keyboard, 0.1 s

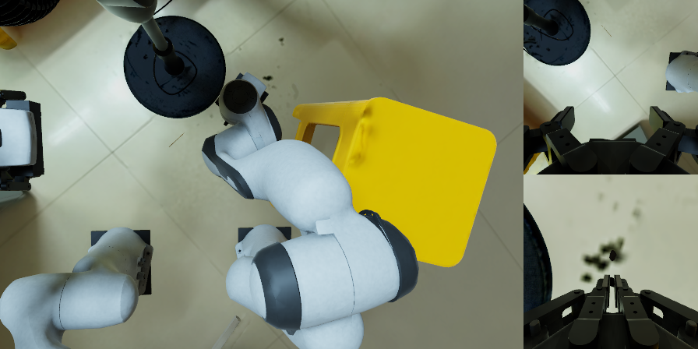R 37 1002 92, 0 100 -2, 82 -2 -58, 6. L -306 582 6, 0 100 -2, 1 -2 -100, 85. Camera 1033, 12 99 -8, 99 -12 0

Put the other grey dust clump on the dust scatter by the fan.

R> z20
